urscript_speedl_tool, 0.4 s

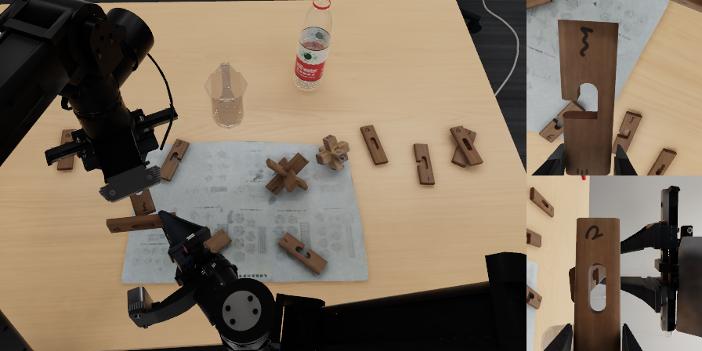R -110 519 196, -62 9 78, 0 -99 11, 28. L -180 528 293, 3 100 -6, -90 0 -43, 28. Camera 704, 3 88 47, 100 -3 0

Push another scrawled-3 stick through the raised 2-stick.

speedl(in_tool([-0.004, -0.029, 0.018, 0.01, -0.02, -0.01]), a=5) # right
rq_move(255) # right
speedl(in_tool([0.000, 0.000, 0.000, 0.00, 0.00, 0.00]), a=5) # left
rq_move(254) # left
